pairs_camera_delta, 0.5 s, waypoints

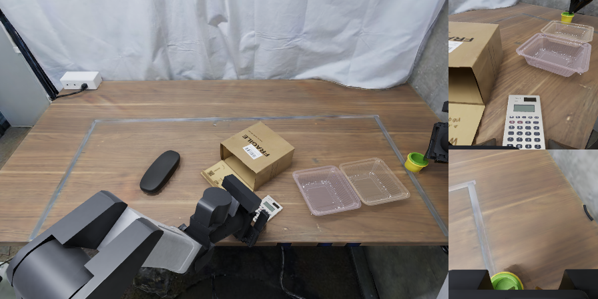R 602 29 775, 25 4 97, 94 23 -25, 26. L 75 178 694, 71 -16 69, 65 54 -54, 68. Camera 638, -1 -69 -73

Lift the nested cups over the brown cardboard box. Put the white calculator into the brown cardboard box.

R: position x=-6 y=+6 z=+8 rotation rx=-0.5 ry=-0.4 rz=+0.6 grip=-1 | L: position x=+5 y=-2 z=+0 rotation rx=+0.6 ry=+0.6 rz=-0.4 grip=-1
